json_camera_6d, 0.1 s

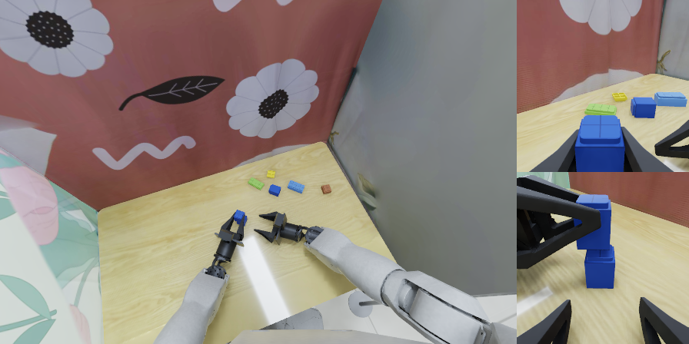R 5 193 955, -93 -18 34, 32 -83 45, 54. L -70 162 919, 34 -86 39, 94 30 -16, 31. Base. Head 0 61. Camera 962, 0 -49 -87
{"right": {"position": [0.005, 0.193, 0.955], "rotation": [-0.199, -0.530, -0.825, 0.323, -0.830, 0.455], "gripper": 0.054}, "left": {"position": [-0.070, 0.162, 0.919], "rotation": [-0.026, -0.418, -0.908, 0.940, 0.298, -0.164], "gripper": 0.031}, "base": [0.000, 0.000, 0.000], "head": [0.000, 1.060]}

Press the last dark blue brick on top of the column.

{"right": {"position": [0.005, 0.193, 0.956], "rotation": [-0.199, -0.530, -0.824, 0.323, -0.830, 0.456], "gripper": 0.056}, "left": {"position": [-0.068, 0.162, 0.923], "rotation": [-0.032, -0.419, -0.907, 0.941, 0.293, -0.169], "gripper": 0.021}, "base": [0.000, 0.000, 0.000], "head": [0.000, 1.060]}
